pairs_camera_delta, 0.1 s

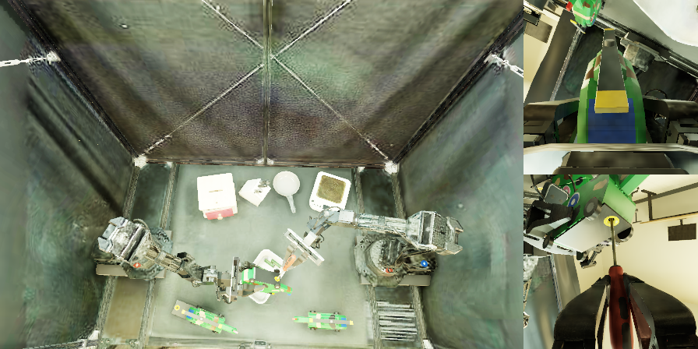R 84 302 971, -63 78 4, 72 60 -35, 13. L 1 361 1014, 99 9 7, 0 -62 78, 52. Camera 1244, 0 -43 -90

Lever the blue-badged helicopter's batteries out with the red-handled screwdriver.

R: position x=-1 y=+0 z=-1 rotation rx=+4.2 ry=-8.3 rz=-6.9 grip=-13 | L: grip=-41
